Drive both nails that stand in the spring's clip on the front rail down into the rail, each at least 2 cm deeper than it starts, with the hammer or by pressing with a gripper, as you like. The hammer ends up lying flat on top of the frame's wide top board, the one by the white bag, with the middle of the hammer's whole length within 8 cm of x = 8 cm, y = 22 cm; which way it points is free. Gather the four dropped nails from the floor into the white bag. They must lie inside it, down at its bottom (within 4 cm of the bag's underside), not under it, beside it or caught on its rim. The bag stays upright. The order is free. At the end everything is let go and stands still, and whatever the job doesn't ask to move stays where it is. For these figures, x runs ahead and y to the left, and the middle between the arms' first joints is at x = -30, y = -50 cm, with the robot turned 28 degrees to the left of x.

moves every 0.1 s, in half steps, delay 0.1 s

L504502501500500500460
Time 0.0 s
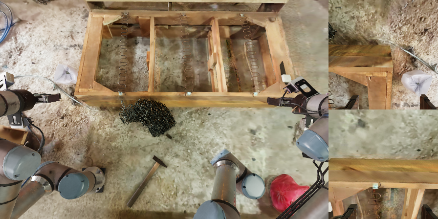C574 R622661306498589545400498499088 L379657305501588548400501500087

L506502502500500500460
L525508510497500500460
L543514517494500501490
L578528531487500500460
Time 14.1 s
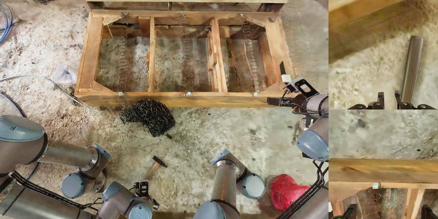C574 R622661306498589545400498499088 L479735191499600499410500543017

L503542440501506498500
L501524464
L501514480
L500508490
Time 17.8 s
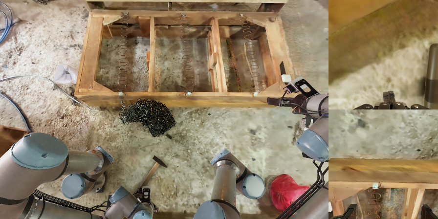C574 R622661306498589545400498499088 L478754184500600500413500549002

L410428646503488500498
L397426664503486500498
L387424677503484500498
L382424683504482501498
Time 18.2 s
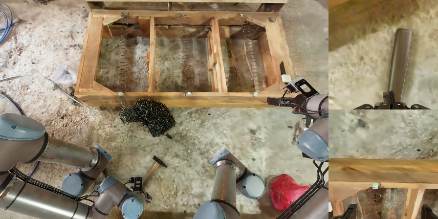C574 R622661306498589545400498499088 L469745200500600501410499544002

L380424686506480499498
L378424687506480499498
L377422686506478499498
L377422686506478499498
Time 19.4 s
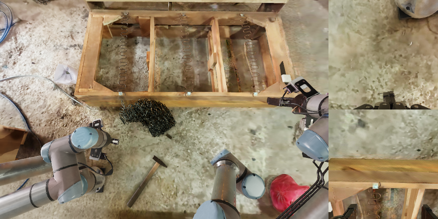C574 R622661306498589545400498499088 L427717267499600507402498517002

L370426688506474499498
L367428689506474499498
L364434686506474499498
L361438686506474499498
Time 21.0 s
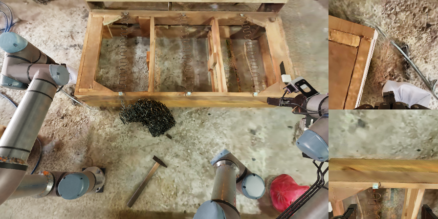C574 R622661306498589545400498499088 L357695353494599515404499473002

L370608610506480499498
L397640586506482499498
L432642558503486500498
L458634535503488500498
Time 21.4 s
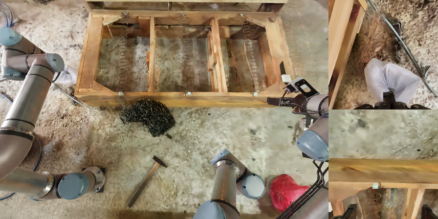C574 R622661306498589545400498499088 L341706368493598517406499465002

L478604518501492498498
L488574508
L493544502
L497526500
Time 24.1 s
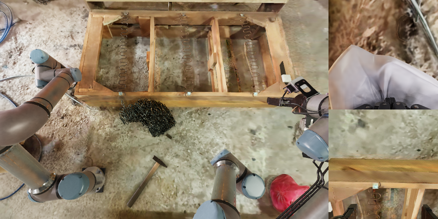C574 R622661306498589545400498499088 L334751377492598517408500460002

L499510502500500500515
L499506502500500500515
L500502500500500500505
hold
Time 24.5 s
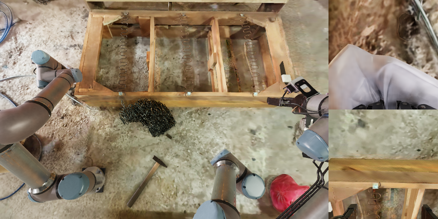C574 R622661306498589545400498499088 L334753377492598517408500460017

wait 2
L500496500
L501490498
L502464494
L505438488
L508390481
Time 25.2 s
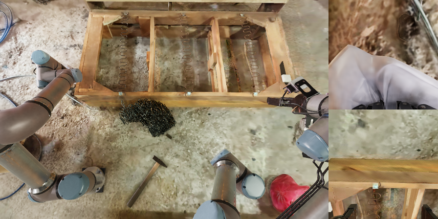C574 R622661306498589545400498499088 L334752377492598517408500460017

L512352476
L513336456503504500520
L511332436503506500520
L506372396503508500520
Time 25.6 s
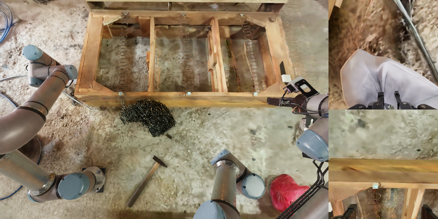C574 R622661306498589545400498499088 L335737374492598517408500460017

L501414358502510501520
L502456322500514500507
L508486296500516500500
L527506283502518501500
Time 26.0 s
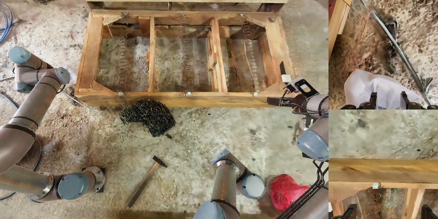C574 R622661306498589545400498499088 L335725359493598518407500464037

L546518276502520501500
L573526280502522501500
L597530286503524500500
L623532301503526500500
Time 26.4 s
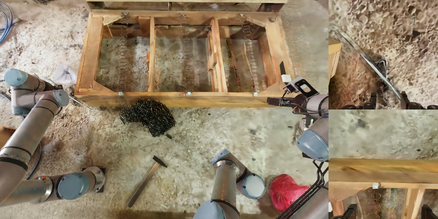C574 R622661306498589545400498499088 L340726332494598518404500471037

L643534315503526500500
L663534334500524500500
L679536350500524500500
L692536368500522500500
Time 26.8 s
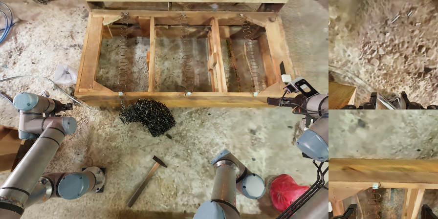C574 R622661306498589545400498499088 L357730310496598520402500482037

L700536380500520500500
L709534395502518501500
L714534405502518501500
L718534413502516501500
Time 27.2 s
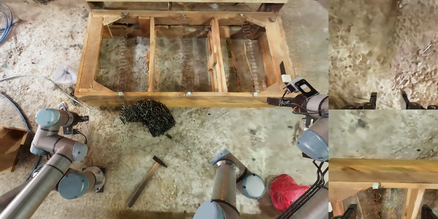C574 R622661306498589545400498499088 L382734295498598520400500490037

L721532418502516501500
L716532422500514500500
L710530425501514498500
L681526435501510498500
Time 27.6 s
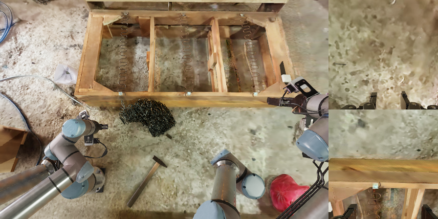C574 R622661306498589545400498499088 L409738285499598520400500497037

L657522443501508498500
L613516458
L577510473
L545504483
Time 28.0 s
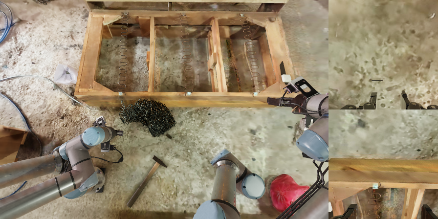C574 R622661306498589545400498499088 L428741279500598520400500501037

L525500492
L515498497
L508498499
L506498499
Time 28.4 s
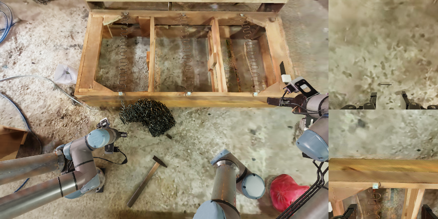C574 R622661306498589545400498499088 L432742277500598520400500501037

L504498501
hold
hold
hold
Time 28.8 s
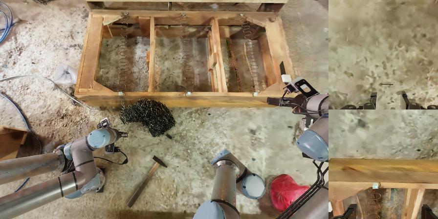C574 R622661306498589545400498499088 L433742277501598521400500501037

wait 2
L497504500
L499508502
L498528506499502502500
L498546509499504502500
L497574513
L496594517499506502500
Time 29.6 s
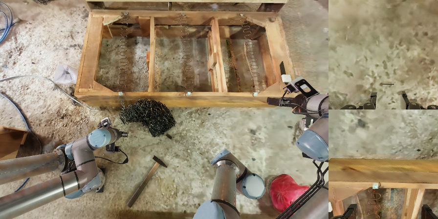C574 R622661306498589545400498499088 L433744278501598521400500502037

L496596517
L496590517
L495568512
L496550507
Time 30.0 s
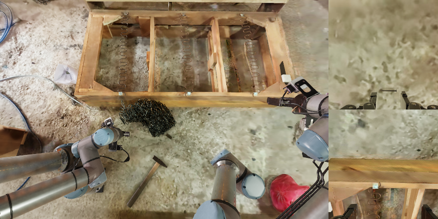C574 R622661306498589545400498499088 L433755280501598520400500504037

L497532503
L497520500
L497512500
L497508500
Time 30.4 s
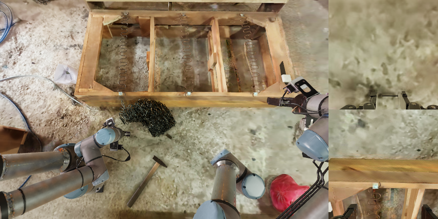C574 R622661306498589545400498499088 L433759281501598520400500504037

L498504499500500500463
L498504499500500500463
L498502499500500500463
hold
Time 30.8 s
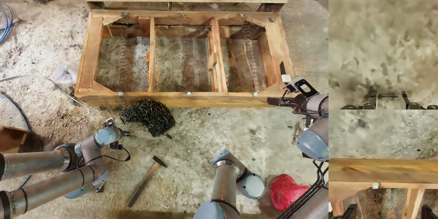C574 R622661306498589545400498499088 L433760281501598520400500504031

L498500499500500500475
L498500499500500500475
L498500499500500500475
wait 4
L498496499
L500492497
L498474493
L499456492
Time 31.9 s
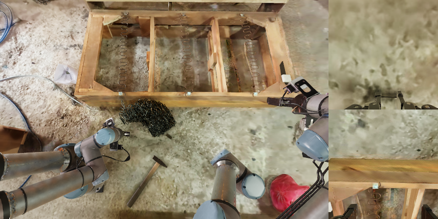C574 R622661306498589545400498499088 L432760281501598520400500504025

L476446498
L452442507500496500490
L408446523500494500490
L371448536500492500490
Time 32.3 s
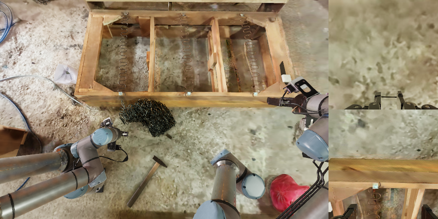C574 R622661306498589545400498499088 L430754280500598520400500504025

L337450549500490500490
L312450557500488500490
L296450562500484500490
L286450564500482500490
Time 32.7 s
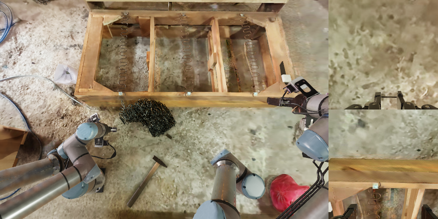C574 R622661306498589545400498499088 L412749286500598520400500500025

L282448569500480500490
L281448573500480500490
L286448585500478500490
L290446596501478498490
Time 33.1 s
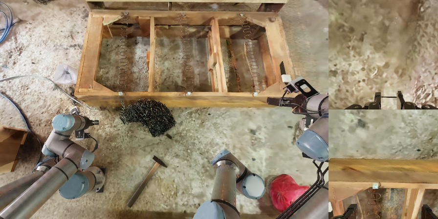C574 R622661306498589545400498499088 L386743294498598520400499492025

L299446614500476500490
L307446629500474500490
L322446649500474500490
L336446663500474500490
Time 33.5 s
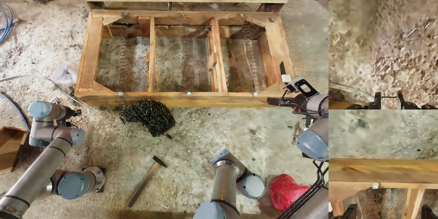C574 R622661306498589545400498499088 L362736308496598519402500482025

L358448681500474500490
L376448693500474500490
L400450705498476499490
L421452715498478499490
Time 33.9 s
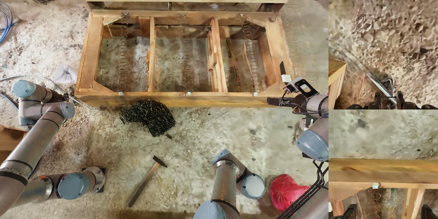C574 R622661306498589545400498499088 L345730329494598519404500471025

L443456715498480499490
L462460712500484500490
L477466684500488500490
L489472657500490500490
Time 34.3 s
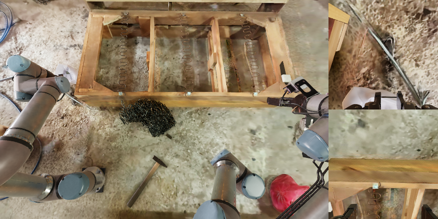C574 R622661306498589545400498499088 L337725354493598518407500463025

L496480614500494500490
L499486577
L501490545
L501494524
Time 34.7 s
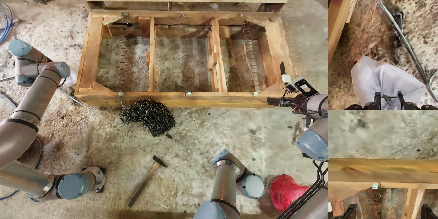C574 R622661306498589545400498499088 L336723370493598517408500461025

L500496513
L501496506
L500496503
hold
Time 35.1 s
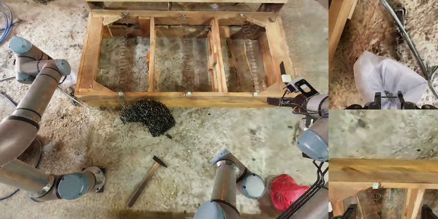C574 R622661306498589545400498499088 L336722372493598517408500460025

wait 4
L500504500
L499506502
L499526504
L496546507
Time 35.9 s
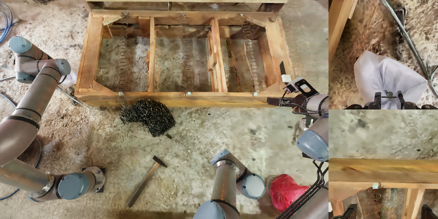C574 R622661306498589545400498499088 L336722372493598517408500460025

L494586513
L490616518
L488634521
L488642521
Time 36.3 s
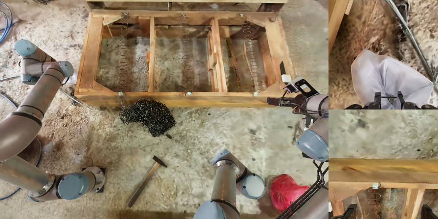C574 R622661306498589545400498499088 L336730374492598518408500460025

L489626519
L492608516
L494580511
L495556506
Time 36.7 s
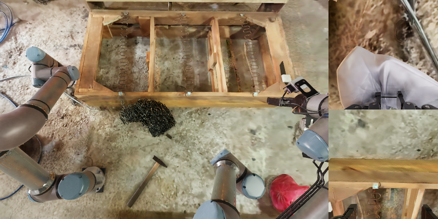C574 R622661306498589545400498499088 L334745376492598518408500460025

L497536503500500500514
L497524500500500500505
L498514499500500500505
L498510499500500500505
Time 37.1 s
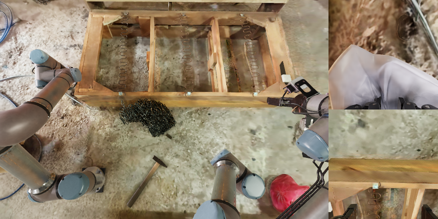C574 R622661306498589545400498499088 L334750377492598518408500460026

L498506499
L498506499
L498504499
hold
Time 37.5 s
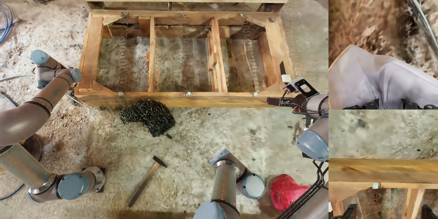C574 R622661306498589545400498499088 L334751377492598518408500460030

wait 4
L501494498
L501490498
L502466494
L506442489
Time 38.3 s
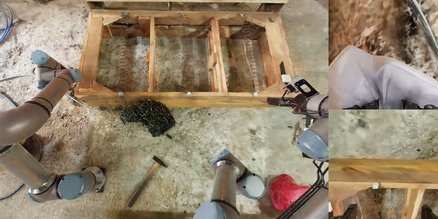C574 R622661306498589545400498499088 L334751377492598517408500460030

L508398484
L511362478
L512346461498502499487
L513340443496504499487
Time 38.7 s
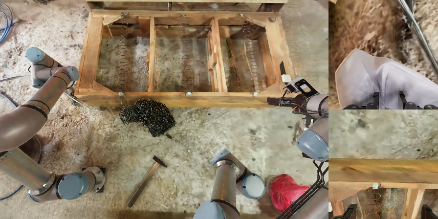C574 R622661306498589545400498499088 L335742375492598517408500460030

L508380405493506496487
L505420375490510497490
L498472337488512495500
L494510310485512496500
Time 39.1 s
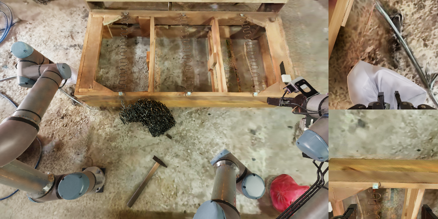C574 R622661306498589545400498499088 L336726365494599515407500463017

L491534292485514496500
L488548282484514494500
L488554277485514496500
L489558275485514496500
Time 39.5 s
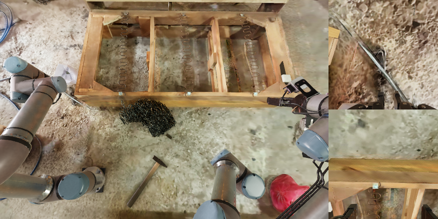C574 R622661306498589545400498499088 L334730341496600508405499468017

L489558281487512494500
L489558288488512495500
L490550318491510495500
L493542346493508496500
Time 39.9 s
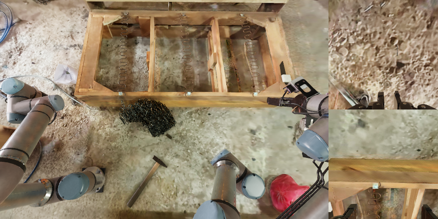C574 R622661306498589545400498499088 L333737315499600502404500473017

L494528391496504499500
L496518427
L499510457
L498504477
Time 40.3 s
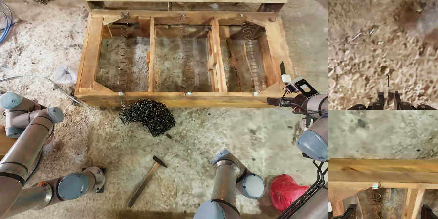C574 R622661306498589545400498499088 L332741299500600500403500475017

L499500489
L499498494
hold
hold
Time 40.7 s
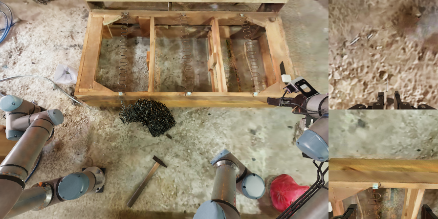C574 R622661306498589545400498499088 L332742297500600500403500475017

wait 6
L500504500
L500508500
L499528502
L500548500498498499500
L500576500
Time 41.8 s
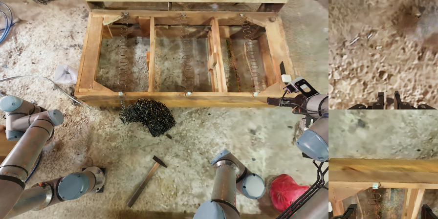C574 R622661306498589545400498499088 L332742297499600500403500475017

L500598500498496499500
L500598500
L500592500
L500570500
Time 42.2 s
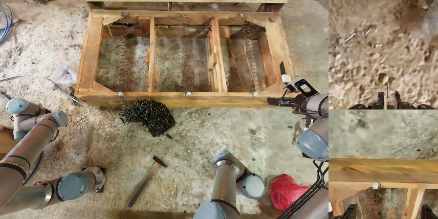C574 R622661306498589545400498499088 L332752297500600500403500474017

L501552498
L501534498
L501522498
L501512498
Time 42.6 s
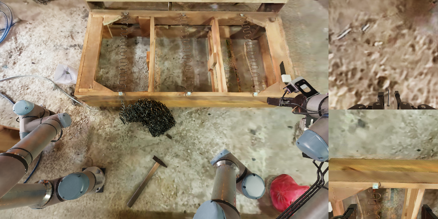C574 R622661306498589545400498499088 L332759297500600500404500474017

L500508500
L500504500500498500483
L500504500500498500483
L500502500500498500483
